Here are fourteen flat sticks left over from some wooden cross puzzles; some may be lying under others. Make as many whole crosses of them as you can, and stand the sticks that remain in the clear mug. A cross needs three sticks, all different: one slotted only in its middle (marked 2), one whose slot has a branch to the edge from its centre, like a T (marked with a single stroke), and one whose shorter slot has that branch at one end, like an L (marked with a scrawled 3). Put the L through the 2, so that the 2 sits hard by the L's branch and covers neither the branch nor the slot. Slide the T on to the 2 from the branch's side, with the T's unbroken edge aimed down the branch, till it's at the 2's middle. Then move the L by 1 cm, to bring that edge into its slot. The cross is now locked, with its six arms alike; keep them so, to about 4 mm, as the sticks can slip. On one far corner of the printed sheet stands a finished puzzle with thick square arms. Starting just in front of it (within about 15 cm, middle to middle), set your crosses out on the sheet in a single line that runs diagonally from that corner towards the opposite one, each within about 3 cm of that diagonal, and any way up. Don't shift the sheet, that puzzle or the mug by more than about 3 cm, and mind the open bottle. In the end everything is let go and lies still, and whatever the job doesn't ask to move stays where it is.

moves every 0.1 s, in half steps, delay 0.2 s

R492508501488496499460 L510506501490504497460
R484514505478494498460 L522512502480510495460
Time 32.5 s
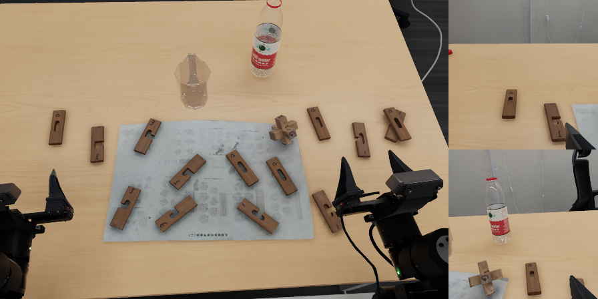C562 R567633319480499598598509520088 L419639310486509599599504513088

R463528507457486491472 L544524501457518491471
R451540509439482486491 L562532498439526488491
R434562503420476472500 L581546490416530492500
R424578499410472462500 L594554478402534495500
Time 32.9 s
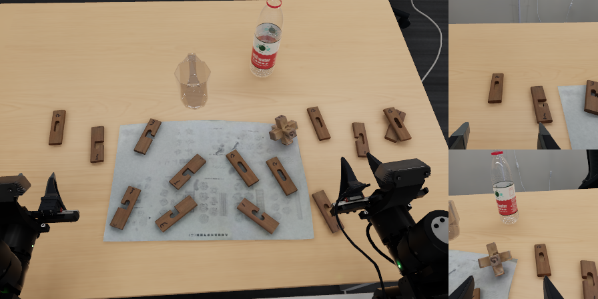C562 R560638320472525593596512526047 L427642311498534594600501501047

R431578489419472456500 L595556464395532505500
R441572484433472455500 L590552452395528513500
R461552483454478465500 L576544447406524522500
R475534486470484474500 L562536444418520526500
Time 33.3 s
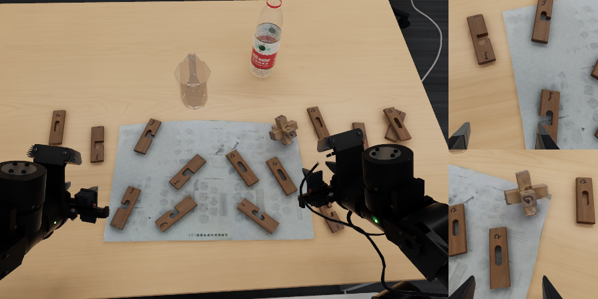C562 R547650319470571564593506537046 L443650307514579560598497481047

R491514491485494485500 L537524454442514522500
R498504496494498494500 L523514463459508517500
L506504478479502511500
L499502488490500505500
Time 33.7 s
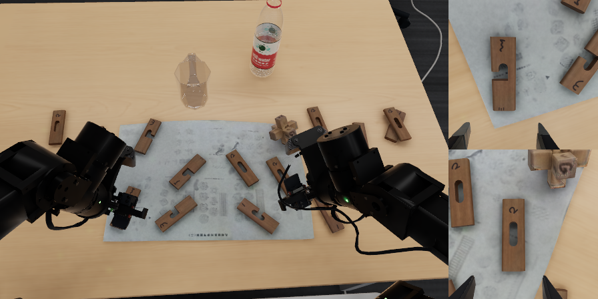C562 R543656317476585547589500545046 L455655300507598517595499469047

L494500494
L496500496
L496498496
L496498494
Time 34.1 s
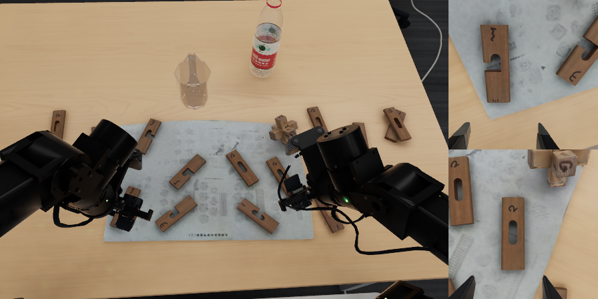C562 R543656317476585547589500545046 L456656298504599511595499468047

L496500496
hold
hold
hold
